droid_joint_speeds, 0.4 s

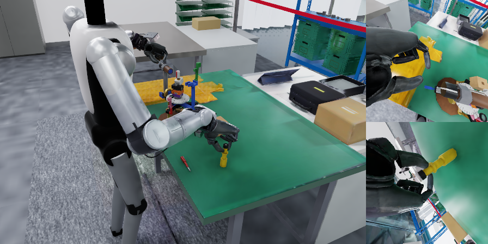R joints -18 -35 29 -92 67 43 19, 410 -390 74, 5 -51 -86, 100 10 0, 14, tips 63 135 58, 40 128 140, 26 99 68, 2 107 72, -20 113 68. L joints -21 46 -24 -106 15 -22 22, 398 245 249, 0 -72 -70, -97 18 -18, 22, tips 49 -126 86, 7 -127 145, -8 -97 68, -29 -99 69, -49 -97 67. Camera -161 -1176 768, 38 77 -51, 90 -44 0

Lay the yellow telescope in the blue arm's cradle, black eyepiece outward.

[-0.03, -0.05, -0.08, -0.22, -0.08, 0.24, 0.01, 1.00, 0.000, 0.000, 0.000, 0.000, 0.000, 0.000, 0.000, 0.000, 0.000, 0.000, 0.000, 0.000, 0.000, 0.000, 0.000, 0.00, 0.00, 0.00, 0.00, 0.00, 0.00, 0.00, 0.74, 0.000, 0.000, 0.000, 0.000, 0.000, 0.000, 0.000, 0.000, 0.000, 0.000, 0.000, 0.000, 0.000, 0.000, 0.000]
